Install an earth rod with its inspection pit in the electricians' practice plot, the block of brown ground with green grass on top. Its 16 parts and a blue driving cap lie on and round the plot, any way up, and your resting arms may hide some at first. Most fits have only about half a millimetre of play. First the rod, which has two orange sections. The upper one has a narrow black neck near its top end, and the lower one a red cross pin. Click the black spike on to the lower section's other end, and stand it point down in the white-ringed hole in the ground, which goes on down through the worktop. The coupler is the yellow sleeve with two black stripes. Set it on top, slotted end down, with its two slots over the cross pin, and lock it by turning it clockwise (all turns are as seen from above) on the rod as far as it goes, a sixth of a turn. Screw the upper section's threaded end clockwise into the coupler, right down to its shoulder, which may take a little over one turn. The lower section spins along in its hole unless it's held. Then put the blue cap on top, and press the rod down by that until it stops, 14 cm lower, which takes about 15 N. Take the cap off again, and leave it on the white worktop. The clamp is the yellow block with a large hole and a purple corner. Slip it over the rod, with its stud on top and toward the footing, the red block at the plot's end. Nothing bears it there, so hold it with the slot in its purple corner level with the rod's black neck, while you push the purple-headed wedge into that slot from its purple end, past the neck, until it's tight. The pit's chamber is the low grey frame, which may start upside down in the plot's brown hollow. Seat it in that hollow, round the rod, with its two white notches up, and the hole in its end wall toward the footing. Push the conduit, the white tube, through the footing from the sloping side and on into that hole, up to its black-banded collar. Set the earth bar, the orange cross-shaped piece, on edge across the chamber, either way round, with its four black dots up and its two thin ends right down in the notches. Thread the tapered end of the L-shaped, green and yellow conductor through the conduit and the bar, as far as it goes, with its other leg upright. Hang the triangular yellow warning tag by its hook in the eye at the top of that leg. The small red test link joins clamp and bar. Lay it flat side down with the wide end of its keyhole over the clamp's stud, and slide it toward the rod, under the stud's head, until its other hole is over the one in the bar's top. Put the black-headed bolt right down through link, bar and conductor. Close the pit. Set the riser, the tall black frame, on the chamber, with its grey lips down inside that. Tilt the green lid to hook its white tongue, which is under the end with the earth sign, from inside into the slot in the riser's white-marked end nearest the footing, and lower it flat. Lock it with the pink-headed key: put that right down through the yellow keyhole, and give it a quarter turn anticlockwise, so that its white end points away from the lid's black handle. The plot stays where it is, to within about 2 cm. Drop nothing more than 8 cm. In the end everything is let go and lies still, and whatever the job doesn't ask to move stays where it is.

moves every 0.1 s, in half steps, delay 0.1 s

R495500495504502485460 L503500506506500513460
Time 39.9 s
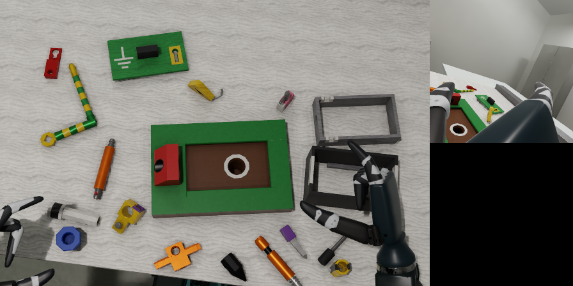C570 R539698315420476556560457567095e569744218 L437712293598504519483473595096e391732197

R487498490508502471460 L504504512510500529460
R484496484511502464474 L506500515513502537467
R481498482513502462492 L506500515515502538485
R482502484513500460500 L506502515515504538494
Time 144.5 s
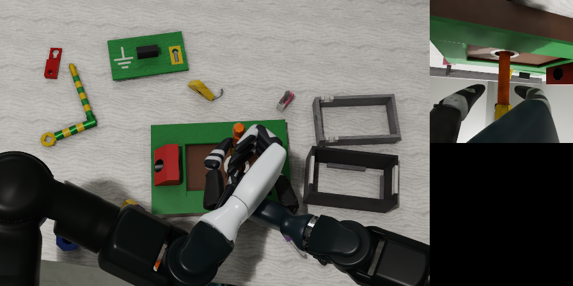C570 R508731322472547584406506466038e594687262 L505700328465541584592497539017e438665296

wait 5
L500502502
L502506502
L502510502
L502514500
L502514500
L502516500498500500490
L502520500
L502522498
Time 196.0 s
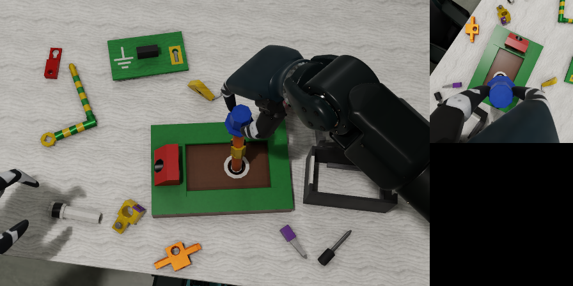C570 R503687329472595486452499587026e569645275 L433697301560579512531463588047e361646228

R502518498498498498490
R502516498
R504518497497500496490
R504516497
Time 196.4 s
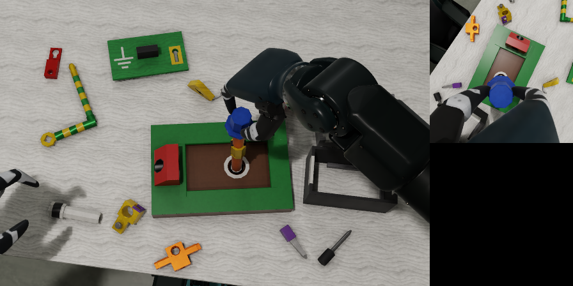C570 R503689329472595485451499587026e569646275 L433697301560579512531463588047e361646228

R504514497497500496490
R504512497
R504510499
R504508499
R504508499
R504508499
R502508500
R502508500
R500508498
R502508498
R500500500
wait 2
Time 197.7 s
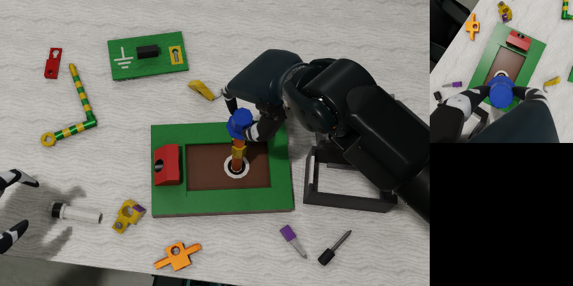C570 R503690329473595485452500588026e569646275 L433697301560579512531463588047e361646228

R499502496
R499502496
R501498494502500500490
R501496490
R505508491500500498490
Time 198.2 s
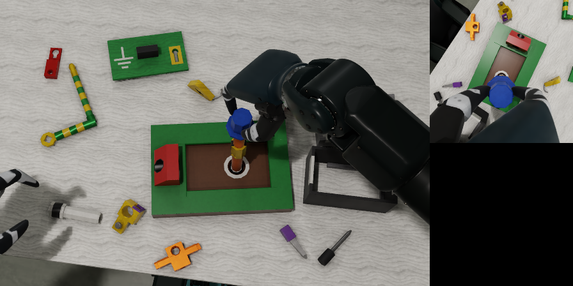C570 R503690328473595485452500588026e569646275 L433697301560579512531463588047e361646228

R507520493498500498490
R509530493496500497490
R511540490491500495490
R511552490491500495490
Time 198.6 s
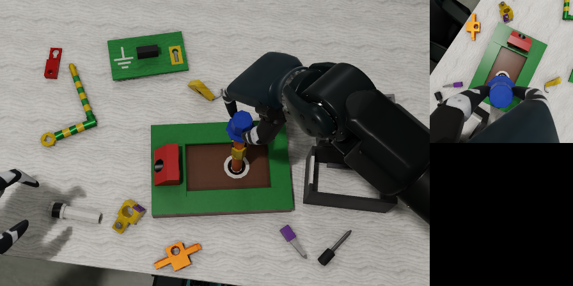C570 R503690328473595486451499587026e570646275 L433697301560579512531463588047e361646228

R511564488493500495490
R508574487493500495490
R510578485491500493490
R510564487491500493490
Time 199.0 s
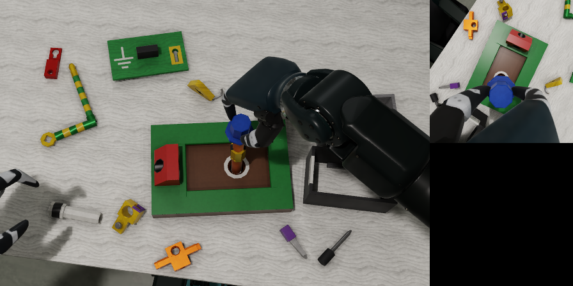C570 R503695328473595486451499587026e571649275 L433697301560579512531463588047e361646228

R508560487491500495490
R506558487493500495490
R508560487493500495490
R508554485491498495490
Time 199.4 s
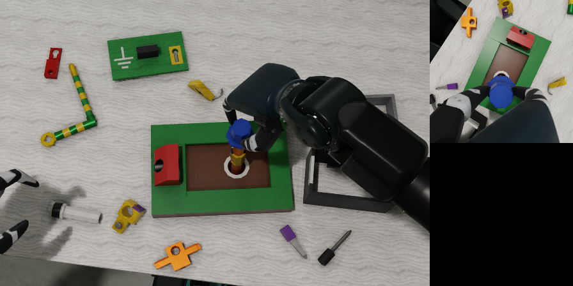C570 R504700328473595486452499588026e571651275 L433697301560579512531463588047e361646228

R508550485491500495490
R506548487493500495490
R506550487493498495490
R508552485491498495490
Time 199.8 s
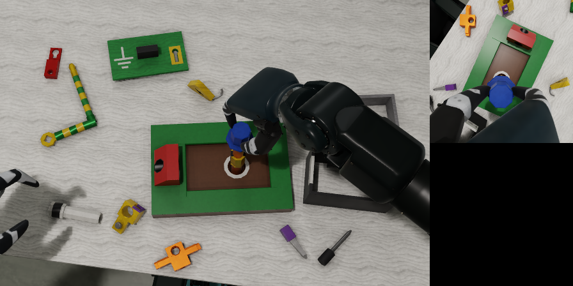C570 R504702328473595486452499588026e571653276 L433697301560579512531463588047e361646228

R508552485491500495490
R508546487493500495490
R506540485493498495490
R506536487493500495490
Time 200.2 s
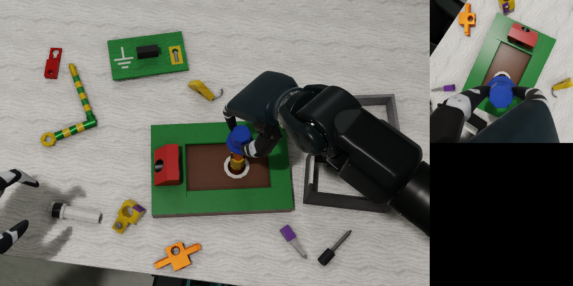C570 R504705328473595486452499588026e572655276 L433697301560579512531463588047e361646228

R506534487493500495490
R508534487493500495490
R508534487493500495490
R508534487493498495490
R508534487493498495490
R509542489493500495490
R509550491493500495490
R509556491493500495490
R509550489493500493490
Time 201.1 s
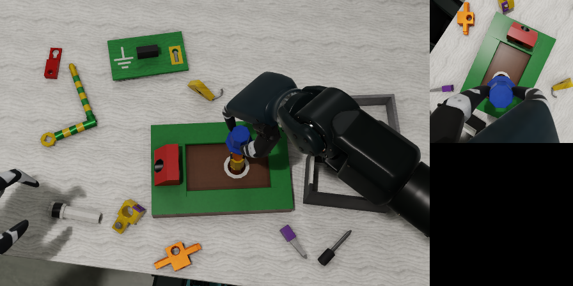C570 R503707328473595486452499588026e572656276 L433697301560579512531463588047e361646228

R509548489493500495490
R509548489493500495490
R511552488493500495490
R510556487493500495490
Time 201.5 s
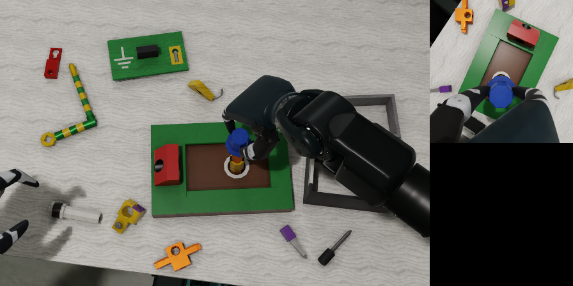C570 R503710329473595486452499588026e571658276 L433697301560579512531463588047e361646228

R510556487493500495490
R508556487491500495490
R508556487491500495490
R508556487493500495490
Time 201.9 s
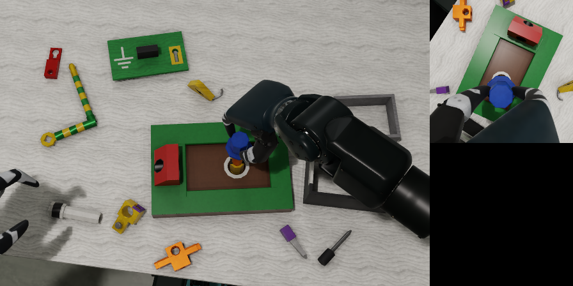C570 R503714329473595485452500588026e571660277 L433697301560579512531463588047e361646228

R510548487493500495490
R510548485493500495490
R508548487494500497490
R510552487494500497490
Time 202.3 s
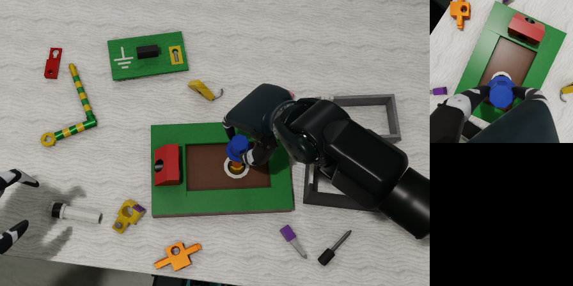C570 R504717329473595485452500588026e571662277 L433697301560579512531463588047e361646228

R510556485493500495490
R510558485493500495490
R510556485493500495490
R510556485493500495490
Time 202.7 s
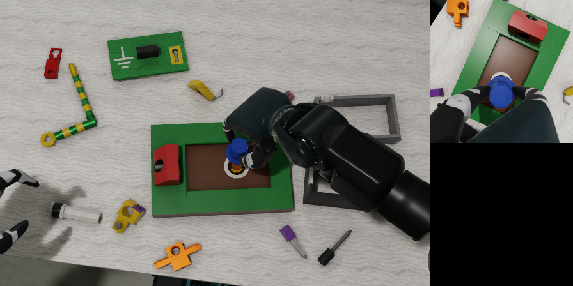C570 R504721329473595485452500588026e571664277 L433697301560579512531463588047e361646228

R510554485493500495490
R510550485493500495490
R510546487493500495490
R514546484491500495490
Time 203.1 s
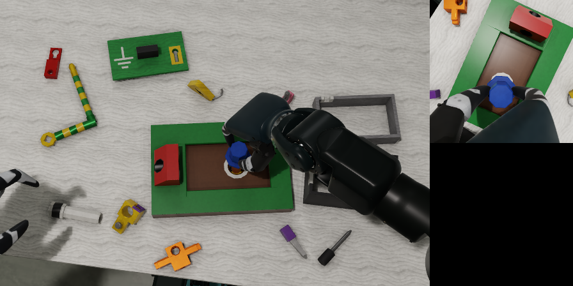C570 R504724328473595485452500588026e571666277 L433697301560579512531463588048e361646228

R515548480491500493490
R513544480491500493490
R515548478491500491490
R517554476489500491490
R519556473487500492490
R520562471487500490490
R522566469485500490490e498516500
R522564469485500490490e498516500
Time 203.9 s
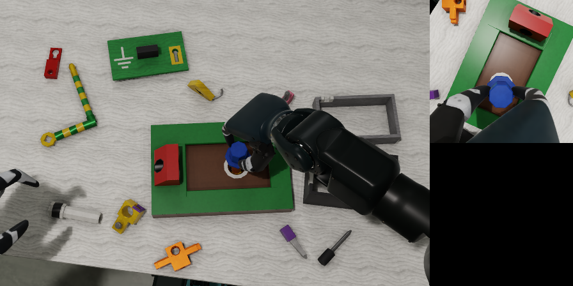C570 R503725329473595485452500588026e571667277 L433697301560579512531463588048e361646228

R524564470486500488490
R522564469486500488490
R522564469486498488490
R522564469486498488490
R522564469487500490490
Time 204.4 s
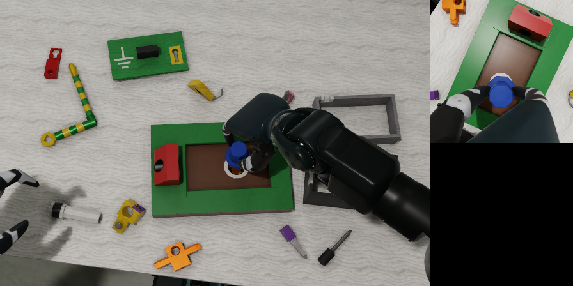C570 R503725329473595485452500588026e571666277 L433697301560579512531463588048e361646228

R522564469487500490490
R522564469487500490490
R518554471489500491490
R515544474489500493490
R510528483493500495490
R505512491498498498490
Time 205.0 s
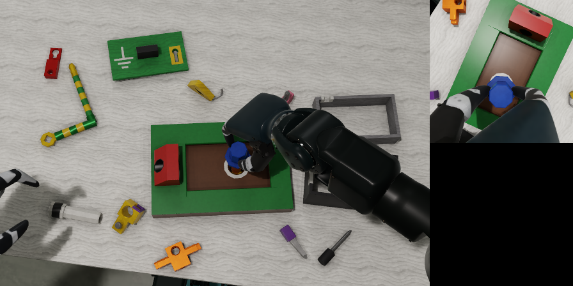C570 R503725329473595485452500588026e571666277 L433697301560579512531463588048e361646228

R505500493
R504488497500500500490
R504482497
R502474498
R497466496
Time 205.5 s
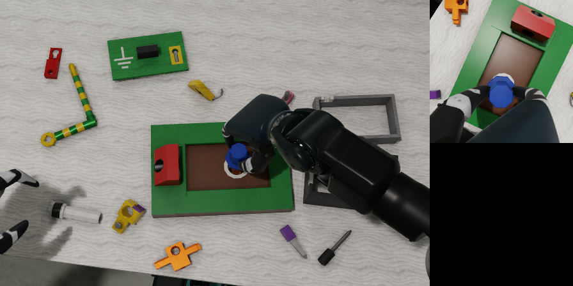C570 R504725328474595484451501587026e571665277 L433697301560579512531463588048e361646228

R499462496
R499456496
R499452496
R498462498
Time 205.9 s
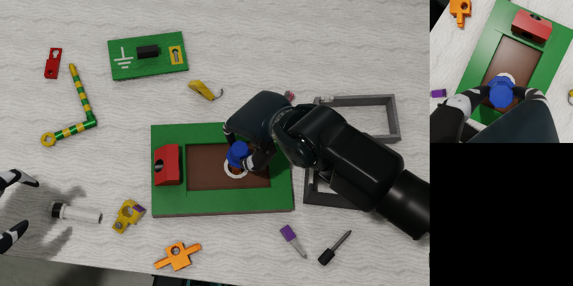C570 R504721327474595483452503587026e571663277 L433697301560579512531463588048e361646228

R499476504
R499484504
R498486502
R499486504
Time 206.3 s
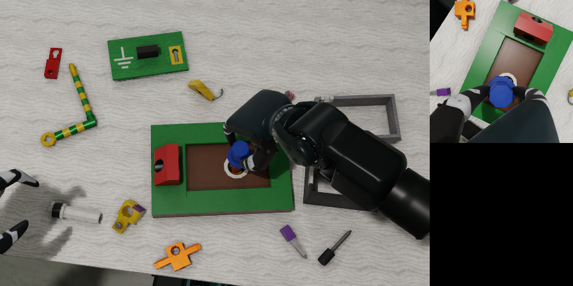C570 R504719327475595482451503587026e571661277 L433697301560579512531463588048e361646228

R499486504
R499488504
R499492504
R498496502
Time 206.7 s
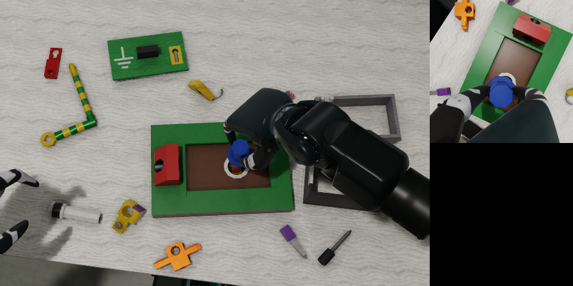C570 R504717327474595483451502587026e571660277 L433697301560579512531463588048e361646228

hold
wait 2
R499490490502496500490
R500478482504490501490
R500468468506484503490
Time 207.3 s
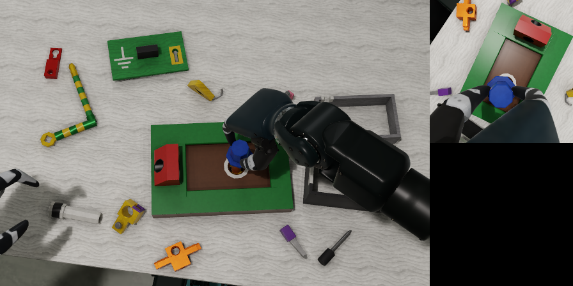C570 R504716326474595483449502586026e572660276 L433697301560579512531463588048e361646228

R503464461508480503490
R505478447510472503490
R505494435510468503490
R506502453506480501490
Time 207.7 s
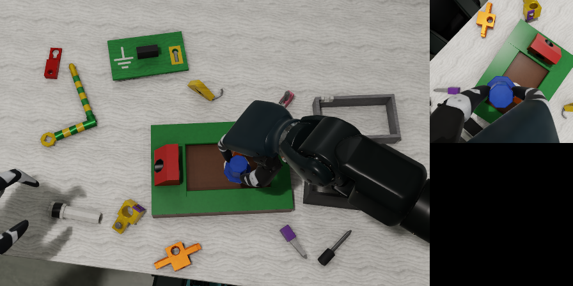C570 R503711316475595484436496576026e578657274 L433697301560579512531463588048e361646228

R506520457502484500490
R503540451502482500490
R502548441500480500490
R503558445496484499490
